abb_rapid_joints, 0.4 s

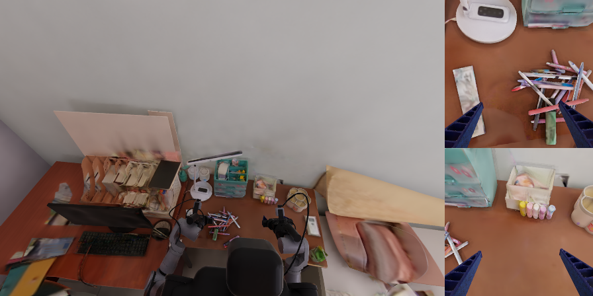R joints -10 -7 -7 -138 -15 87 -92, 432 -224 204, 79 12 -60, 13 -99 -3, 103. L joints -15 28 -6 -124 24 85 66, 433 203 135, 61 -15 -78, -9 -99 13, 103. Camera -53 59 1300, 68 3 -73, 6 -100 1
T_ROB_R: MoveAbsJ [-9.6,-7.0,-7.4,-138.3,-14.8,87.5,-91.7], vmax, fine, tool0;
T_ROB_R: g_MoveTo 103.4;
T_ROB_L: MoveAbsJ [-14.7,28.0,-5.6,-123.8,24.3,84.9,66.2], vmax, fine, tool0;
T_ROB_L: g_MoveTo 103.4;

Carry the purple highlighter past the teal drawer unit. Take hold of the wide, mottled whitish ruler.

T_ROB_L: MoveAbsJ [-19.8,43.6,-15.6,-112.0,31.8,87.1,47.3], vmax, fine, tool0;
